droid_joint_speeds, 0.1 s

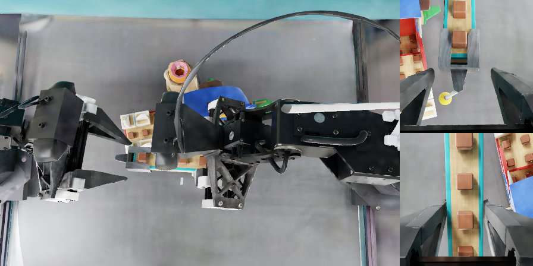R joints -5 0 3 12 63 -3, -3 -27 246, -15 41 -90, 98 -5 -18, 31. L joints 9 -29 40 -29 22 21, 1 107 253, -18 -73 -66, -97 2 24, 53. Camera -13 -23 721, 12 0 -99, 2 -100 0

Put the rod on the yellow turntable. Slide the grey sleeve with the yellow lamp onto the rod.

[0.00, 0.00, 0.00, 0.00, 0.00, 0.00, 1.00, 0.00, -0.04, 0.03, -0.02, 0.01, 0.01, 0.24]
